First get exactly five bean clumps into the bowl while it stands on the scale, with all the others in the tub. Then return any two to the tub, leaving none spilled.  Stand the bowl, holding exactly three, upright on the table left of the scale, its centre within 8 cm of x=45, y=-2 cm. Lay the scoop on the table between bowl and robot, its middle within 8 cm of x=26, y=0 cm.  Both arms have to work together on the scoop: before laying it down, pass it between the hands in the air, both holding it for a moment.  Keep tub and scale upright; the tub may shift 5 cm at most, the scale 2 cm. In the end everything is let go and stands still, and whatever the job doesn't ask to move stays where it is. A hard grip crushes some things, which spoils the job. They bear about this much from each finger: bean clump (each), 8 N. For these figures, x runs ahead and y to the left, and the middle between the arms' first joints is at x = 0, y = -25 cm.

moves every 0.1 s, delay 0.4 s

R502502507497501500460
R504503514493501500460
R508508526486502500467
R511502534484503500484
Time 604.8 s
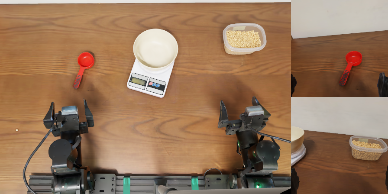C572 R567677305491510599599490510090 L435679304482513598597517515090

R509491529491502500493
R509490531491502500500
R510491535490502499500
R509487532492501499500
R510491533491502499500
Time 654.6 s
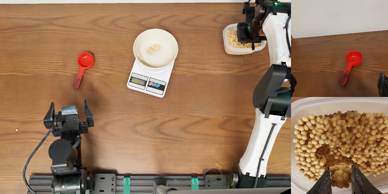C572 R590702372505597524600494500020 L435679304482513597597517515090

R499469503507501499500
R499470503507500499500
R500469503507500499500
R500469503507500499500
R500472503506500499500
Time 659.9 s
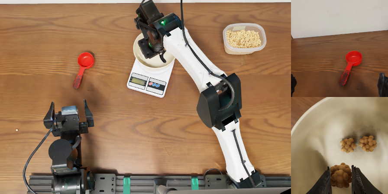C572 R500698359486596526588500547020 L435679304482513597597517515090

R500527495496499497500
R500526495496499497500
R499523495497499498500
R499518496
R500515495
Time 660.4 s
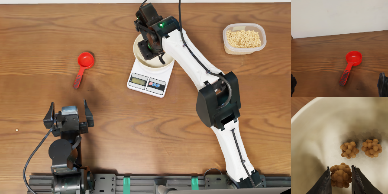C572 R500702360486596526588500547020 L435679304482513597597517515090

R500514494498499498500
R500514494498499498500
R500513495
R499510496
R499507498
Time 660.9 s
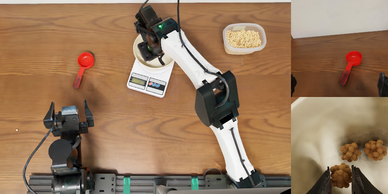C572 R500705360487596525588500547020 L435679304482513597597517515090

R500506498
R501505499
R501503500
hold
hold
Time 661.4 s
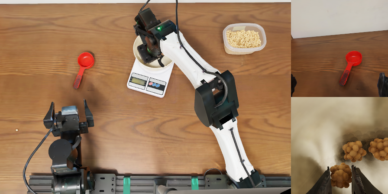C572 R500708359487596523588500547020 L435679304482513597597517515090

hold
hold
R500499500500500500509
R500499500500500500509
hold
hold
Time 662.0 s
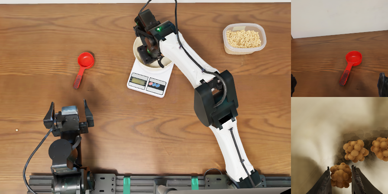C572 R500709358488597522588500547020 L435679304482513597597517515090

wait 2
R499489502502500501500
R499479503504500502500
R498466504507500504500
R497452505509500505500
R503432504509500505500
R507414502509500505500
R505422506510500506500
R516434511511503506500
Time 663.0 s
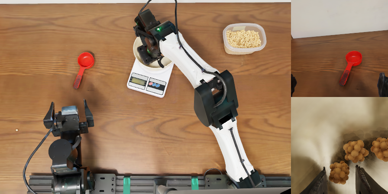C572 R500708358487597523588500547028 L435679304482513597597517515090

R531451509508505503500
R545460509505507501500
R539468506503506501500
R540474505503506500500
R541479503503505500500
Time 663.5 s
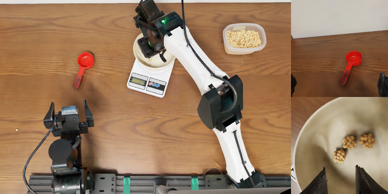C572 R501693358485595527588500547028 L435679304482513597597517515090

R547480504503506500500
R540477507505505501500
R540476508505505501500
R541477507505505501500
R546478507504506500500
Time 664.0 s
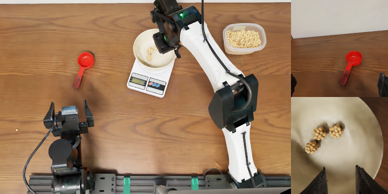C572 R515691360489596526592499540028 L435679304482513597597517515090

R539478506505505501500
R539478506505505500500
R540478505505505500500
R546479506505506500500
R538478505505505500500
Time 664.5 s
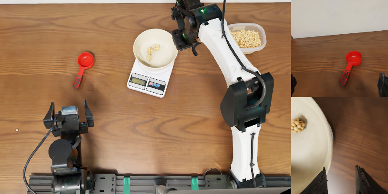C572 R531692363493596526595498532028 L435679304482513597597517515090

R539478505505505500500
R539479505505505500500
R546480506504506500500
R539480505505505500500
R538480505505504500500
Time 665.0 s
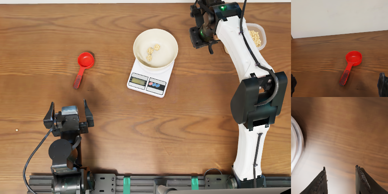C572 R546693365496597526597497525028 L435679304482513597597517515090

R539482505504504499500
R545484506504505499500
R538484506504505499500
R538486507503505499500
R539487509503505499500
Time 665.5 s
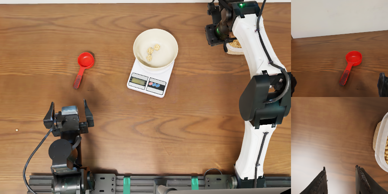C572 R560694367499597526598496518028 L435679304482513597597517515090

R546492510502506499500
R540496506501505499500
R535506507500504499500
R529510508501503499500
R528512509501503499500
